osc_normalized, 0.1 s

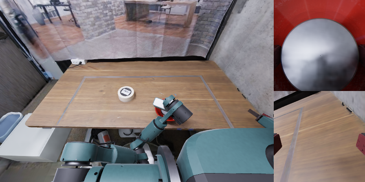R 325 -410 88, 94 2 -35, -9 -95 -31, 86. L 375 69 47, 42 -23 -88, -46 -89 1, 84. Camera 0 247 624, 68 2 -73, 1 -100 -2

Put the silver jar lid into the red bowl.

[0.000, 0.000, 0.000, 0.000, 0.000, 0.000, -1.00, -0.001, 0.000, -0.017, 0.000, 0.000, 0.000, -0.69]
